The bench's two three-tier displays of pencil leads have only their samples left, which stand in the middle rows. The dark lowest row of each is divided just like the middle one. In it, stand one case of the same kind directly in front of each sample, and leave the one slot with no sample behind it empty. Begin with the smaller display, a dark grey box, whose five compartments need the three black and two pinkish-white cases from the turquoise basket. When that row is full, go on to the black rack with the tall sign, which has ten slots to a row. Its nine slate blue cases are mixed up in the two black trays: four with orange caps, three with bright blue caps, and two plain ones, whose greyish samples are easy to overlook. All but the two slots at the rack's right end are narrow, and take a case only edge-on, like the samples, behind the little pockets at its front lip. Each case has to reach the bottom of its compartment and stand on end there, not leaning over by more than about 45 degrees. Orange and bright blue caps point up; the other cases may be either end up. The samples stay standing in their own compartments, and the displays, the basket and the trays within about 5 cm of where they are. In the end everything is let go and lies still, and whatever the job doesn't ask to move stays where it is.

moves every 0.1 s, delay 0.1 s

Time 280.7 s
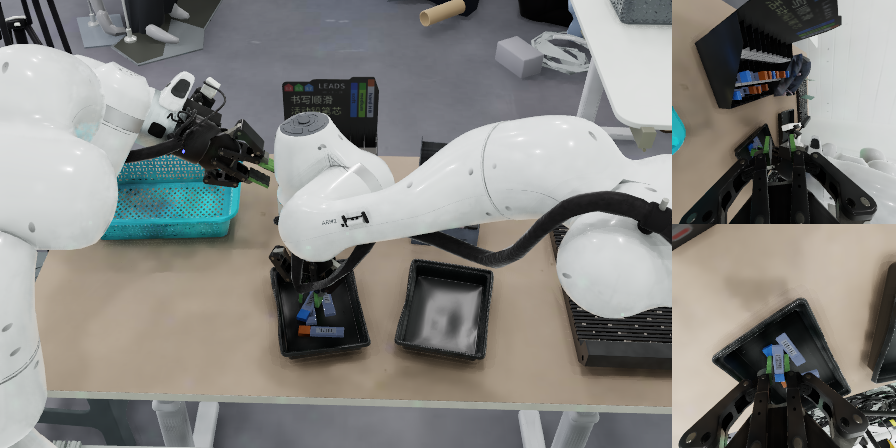C542 R492734469500600500593500464015e580628398 L477695501585553502553415493027e423608391

R501491500500502500485
R500483501499503501490
R500478501497509504490
R500480502496515506490
R501484504496517506490
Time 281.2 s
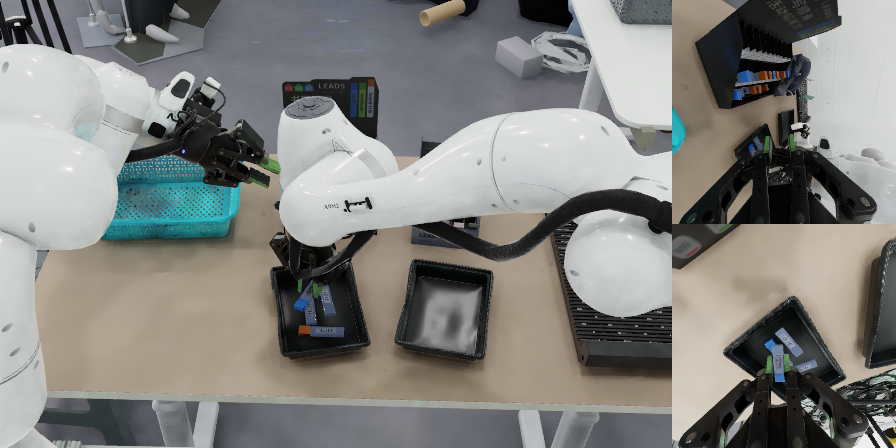C542 R492728470497600498589502455015e581626397 L477695501585553502553415493027e423608391

R500483503496517506490
R499483505495517506490
R501484508495517507490
R501488511496517507490
R501489513496517507490
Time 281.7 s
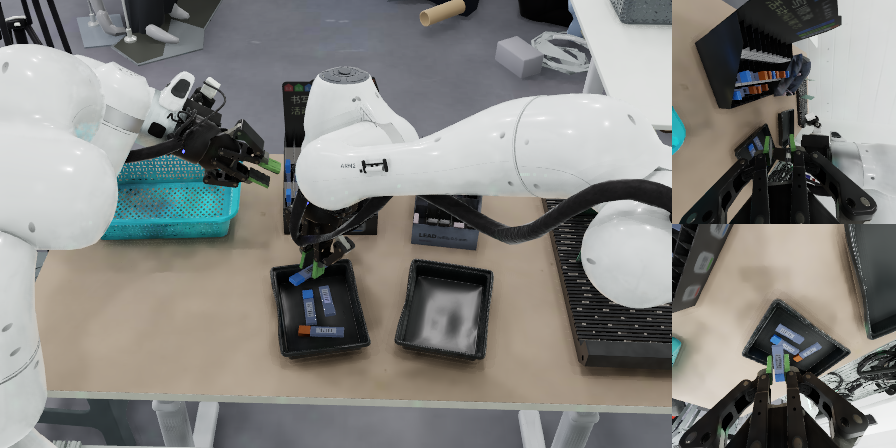C542 R492719474484598493569506428015e585623396 L477695501585553502553415493027e423608391

R501491514496517506490
R502492516495517506490
R501493516496517506490
R500493517496516507490
R500493516496517507490
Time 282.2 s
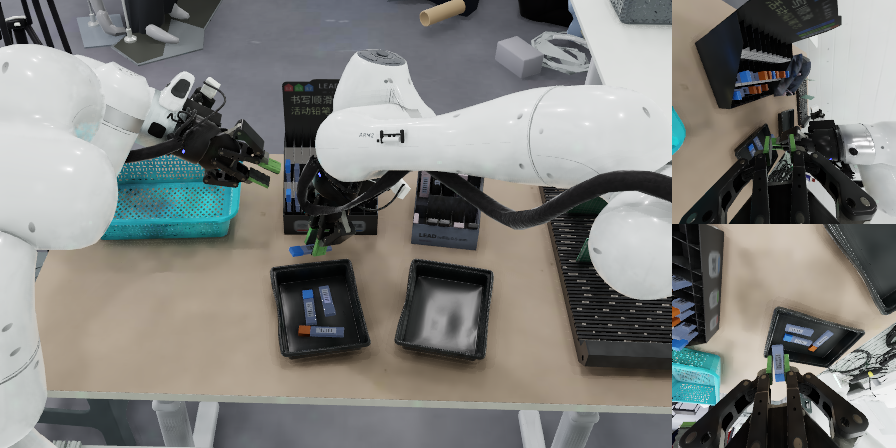C542 R493715482471596493542506410015e588623398 L477695501585553502553415493027e423608391

R501492516495517507490
R502492516496517506490
R501492516496517506490
R501493515496517507490
R501493514496516507490
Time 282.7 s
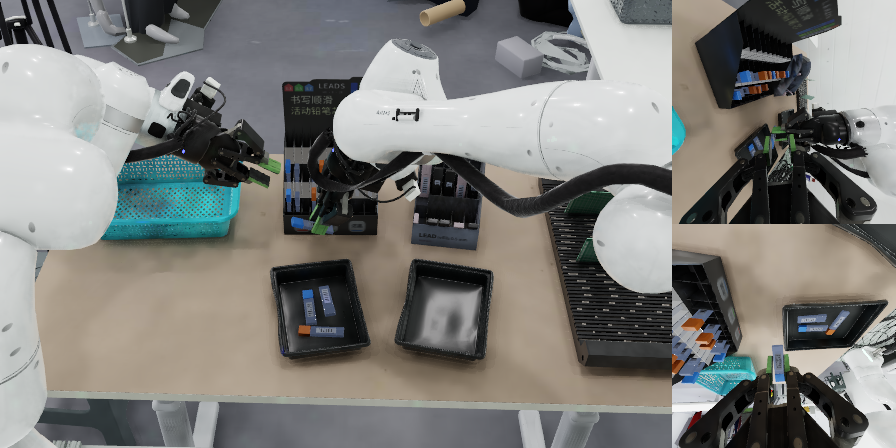C542 R494711490459591497511502401015e590622399 L477695501585553502553415493027e423608391

R502496509498509504490
R500496507498508503490 L504503500
R499496507498510504490 L507505500
R501496509498510504490 L509505500
R501498504498506502490 L506503501
